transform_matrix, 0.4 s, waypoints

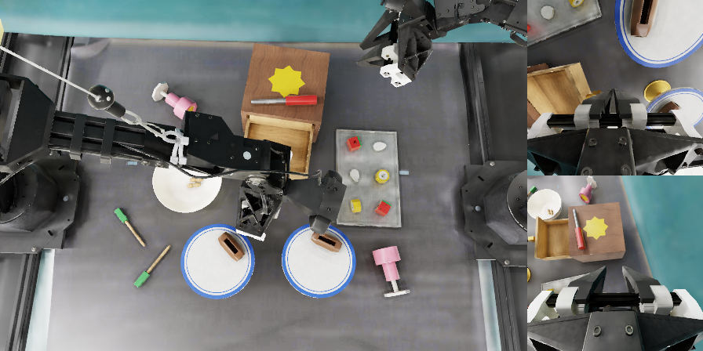R 247 -163 165, 13 63 -77, 98 -22 -2, 29. L -9 2 78, -2 -8 -100, -95 30 0, 0. Camera -173 1 787, 29 1 -96, 3 -100 -1
right matrix: 0.181 0.975 0.125 0.247 0.745 -0.219 0.630 -0.163 0.642 -0.021 -0.766 0.165; gripper: 0.029
left matrix: -0.297 -0.955 -0.022 -0.009 -0.952 0.298 -0.075 0.002 0.078 -0.002 -0.997 0.078; gripper: 0.000

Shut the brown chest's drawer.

right matrix: 0.170 0.978 0.117 0.246 0.747 -0.205 0.632 -0.163 0.643 -0.020 -0.766 0.164; gripper: 0.030
left matrix: -0.294 -0.955 -0.022 0.048 -0.952 0.295 -0.077 -0.006 0.080 -0.001 -0.997 0.078
